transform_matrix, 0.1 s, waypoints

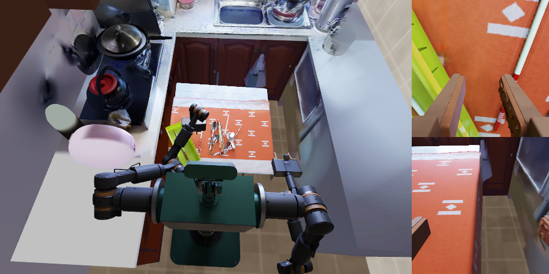R 358 -424 88, 94 1 -34, 1 -100 -2, 72. L 496 101 61, 3 2 -100, 11 -99 -1, 22. Camera -177 9 1243, 48 1 -88, 4 -100 1
right matrix: 0.341 0.007 0.940 0.358 -0.017 -1.000 0.013 -0.424 0.940 -0.020 -0.341 0.088; gripper: 0.072
left matrix: 0.993 0.113 0.034 0.496 0.112 -0.994 0.018 0.101 0.035 -0.014 -0.999 0.061; gripper: 0.022

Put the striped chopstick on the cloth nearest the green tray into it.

right matrix: 0.341 0.007 0.940 0.357 -0.016 -1.000 0.013 -0.425 0.940 -0.019 -0.341 0.086
left matrix: 0.997 -0.075 0.012 0.510 -0.075 -0.997 0.007 0.065 0.011 -0.008 -1.000 0.044; gripper: 0.020
